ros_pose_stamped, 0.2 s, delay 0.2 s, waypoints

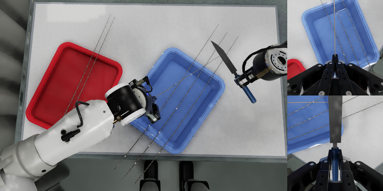R 442 -167 171, -7 14 -99, 56 -81 -15, 15. L 380 95 167, 18 -32 -93, -84 -54 2, 3. Camera 290 113 837, 15 1 -99, 2 -100 -1
right_pose: {position: {x: 0.4419, y: -0.1670, z: 0.1714}, orientation: {x: -0.952, y: -0.297, z: 0.010, w: 0.078}}
right_gripper: {position: 0.0154}
left_pose: {position: {x: 0.3795, y: 0.0946, z: 0.1666}, orientation: {x: 0.864, y: -0.468, z: 0.159, w: 0.099}}
left_gripper: {position: 0.0028}

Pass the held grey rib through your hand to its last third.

right_pose: {position: {x: 0.4105, y: -0.1158, z: 0.1843}, orientation: {x: -0.951, y: -0.298, z: 0.006, w: 0.080}}
right_gripper: {position: 0.0000}
left_pose: {position: {x: 0.3795, y: 0.0946, z: 0.1664}, orientation: {x: 0.865, y: -0.466, z: 0.157, w: 0.099}}
left_gripper: {position: 0.0000}
